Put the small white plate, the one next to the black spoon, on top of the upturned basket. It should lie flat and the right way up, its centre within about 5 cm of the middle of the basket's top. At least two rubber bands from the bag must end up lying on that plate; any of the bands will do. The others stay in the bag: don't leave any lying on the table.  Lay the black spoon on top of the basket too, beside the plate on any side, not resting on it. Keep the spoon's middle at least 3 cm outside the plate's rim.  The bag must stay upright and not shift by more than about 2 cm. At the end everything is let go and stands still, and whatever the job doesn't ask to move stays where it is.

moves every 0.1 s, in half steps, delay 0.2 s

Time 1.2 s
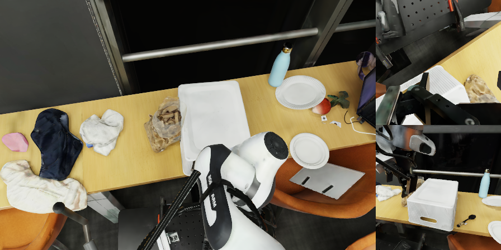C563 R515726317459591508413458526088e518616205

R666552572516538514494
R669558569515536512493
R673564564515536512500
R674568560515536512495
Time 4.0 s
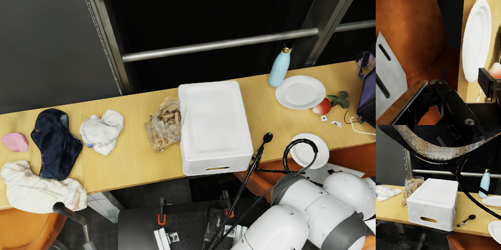C563 R646788339479556580485417554046e571670278

hold
hold
hold
hold
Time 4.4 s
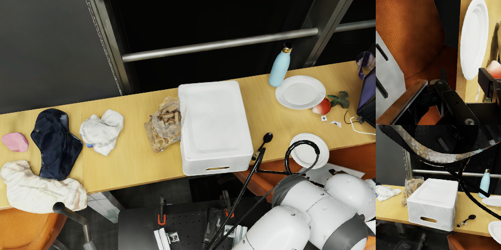C563 R647788340479554581487416553046e572671277

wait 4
R484504509506500502500
R471510522511500504500
R457520538518500504500
R451526542518500502500
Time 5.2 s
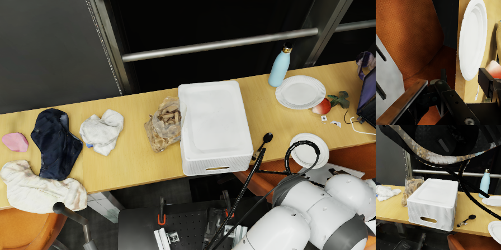C563 R647788340479553582487416552046e572671277

R454528539518500502500
R465524534513500500500
R477518528510500497500
R488512523506498496500
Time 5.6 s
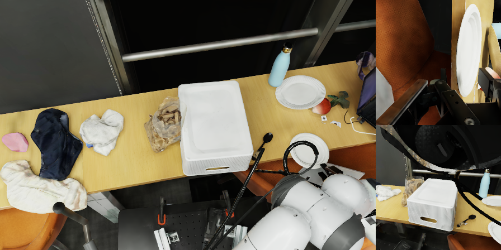C563 R640791348477545586491411544046e573674278

R493510521504498495500
R497508516
R497512514
R497514514
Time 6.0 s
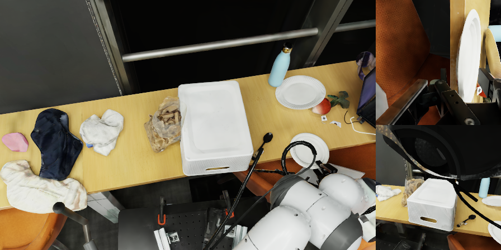C563 R637793352477542588492409541046e573676279

R499516515
R500500500500500500500
R500500500
R501500498
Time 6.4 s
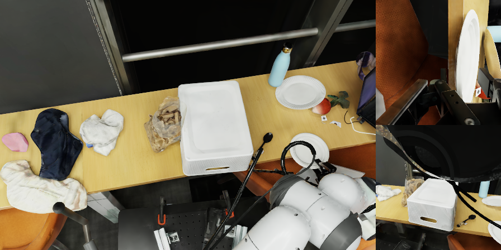C563 R636793354477541588492409540046e573677279

hold
R501502503494500498500
R499502508487500493500
R499504510486500493500
R496504511483500490500
R495502507486500493494
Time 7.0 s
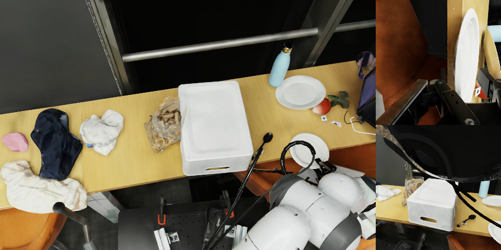C563 R637793354477541588492409541046e573677279

R496500501487500493494
R498498495491500497493
R499500491492500497500
R499500491492500497461
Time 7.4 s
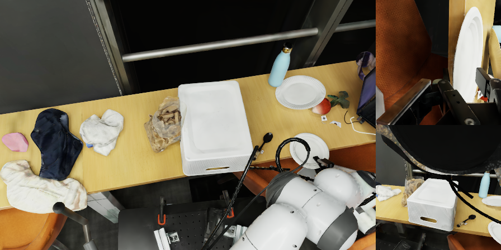C563 R636794357478545586490411544039e571676281

R499500491492500497463
R496498492492498497467
R493498495494498498477
R492496497496498499487
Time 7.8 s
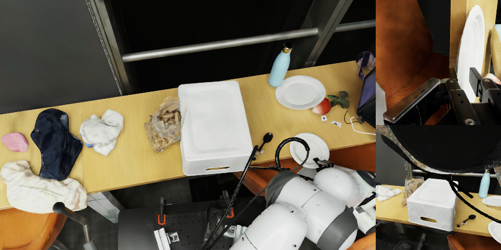C563 R637794357479546586489411545023e570676281

R493498495
R494504494
R496508494
R498510495
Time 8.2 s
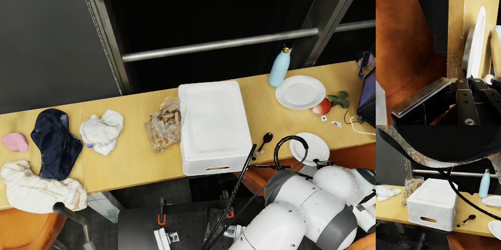C563 R636792357479548585488412547003e569674282

R499510497
R499510497
R499510497
R499508497
R499508497
R499508497
R499508497
R499508497
R499508497
R499508497
R499508497
R498482499
R498458499
R486412504500494500497
R476366508500490500497
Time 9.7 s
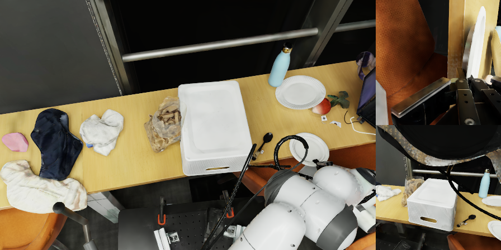C563 R636792356478549585488413547003e569674282

R464320519504486501497
R453288526506482502497
R437278527507480505497
R428280523509478505497
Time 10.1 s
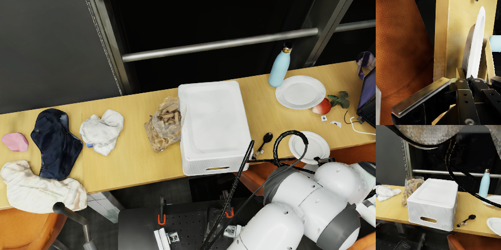C563 R633781356473552581483415549003e566664281

R403300527509476505497
R383318531509472505497
R356354540509470505497
R337382546506468506497
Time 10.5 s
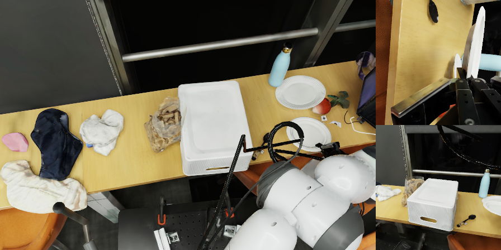C563 R623754360462553576476415547003e557648277

R326418548506468506497
R321440551506468506497
R320454553506468506497
R324460552507468505497
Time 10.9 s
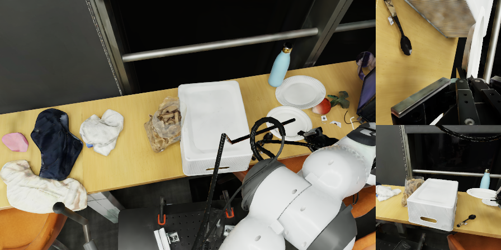C563 R600742367449553568469415543003e548638275

R328462553508468503497
R333462553508470501497
R334462554511470500497
R334464554511470500497
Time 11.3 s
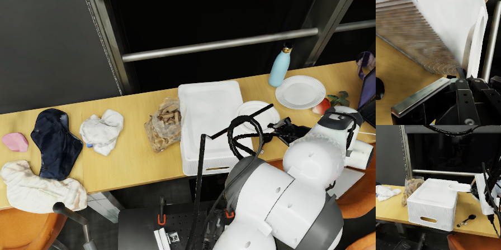C563 R576742373437552558464415538003e541635276

R345470553511472500497
R357476551508472501497
R404502538508482501497
R448528528508490501497
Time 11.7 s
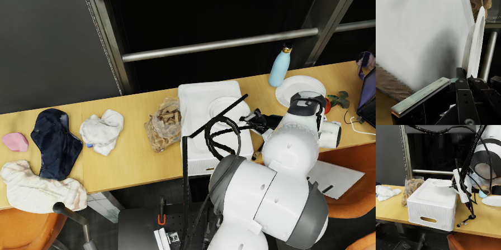C563 R549742380428552546458415531003e534634278

R486538521508496501497
R504538518509500503497
R511524523509502503497
R510510531511504504497
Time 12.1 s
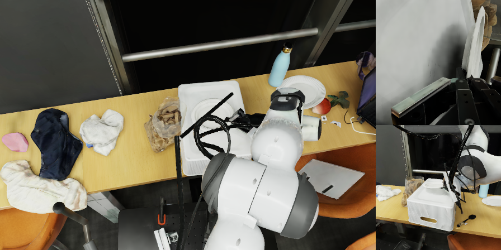C563 R535749382425553538454416528003e531636282

R509498533511504504496
R509498533509504503496
R509498533508504503514
R510500531508504503500
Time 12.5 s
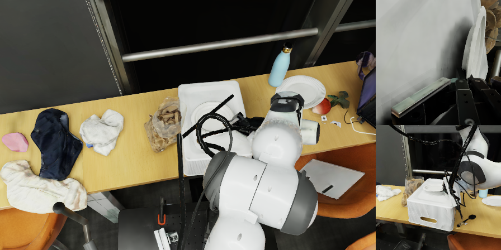C563 R536752381424553538454415527004e532638283

R508500531508504503500
R508492532509504505493
R508492532509504503505
R506492532509504503508
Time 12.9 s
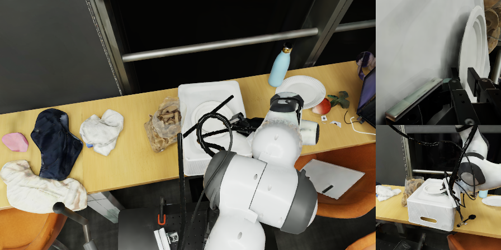C563 R536754381424553538454415527016e532639284

R504492531509504505511
R507494528508504503500
R507494528507504505500
R508496526508504503500
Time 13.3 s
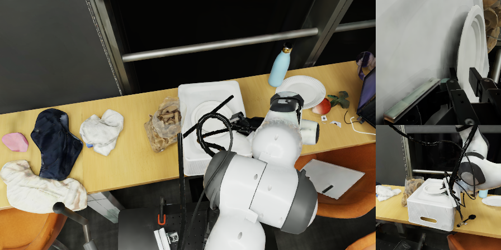C563 R536753382424553539454415526022e532639284

R506496524508502503500
R506496524508502503500
R507496522508502503500
R507496522505502504500
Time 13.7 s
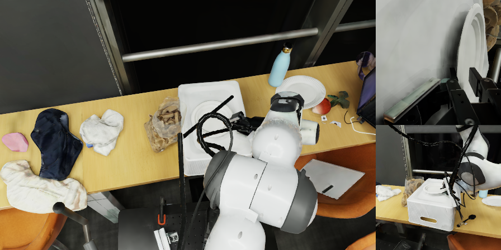C563 R536753382424552539455415526022e532639284

R505496521505502504500
R505496521505502504500
R505496521505502504500
R505496521505502504500
R505496521505502504500
R505496521505504504500
R505496521505504504500
R505496521505504504500
R505496521505502504500
R524494511505502504500
R542492500505502504500
R562484486504504501500
R577478474
R564442476493514491500
R543406481485524484500
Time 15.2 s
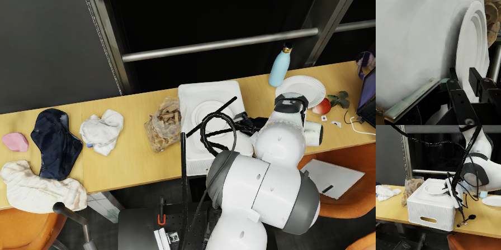C563 R541753382425552541455415527022e533639283

R494380492471536475500
R451362495465546468500
R386380500461550465500
R342410497461554465500
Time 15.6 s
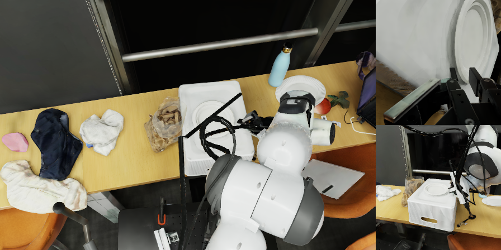C563 R549747380436564543451423541022e531633277

R329442492463552468500
R369464487474540478500
R391476489476538483500
R431480490481532487500
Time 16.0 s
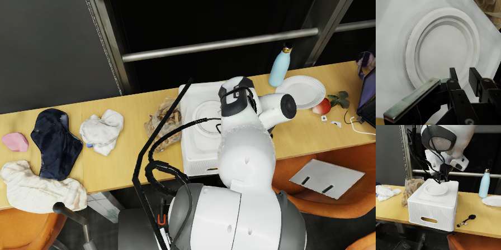C563 R531737383460582540449444565022e517622265

R429480496479534486500
R428476500483532488500
R409474504479534486500
R418474503481532487500
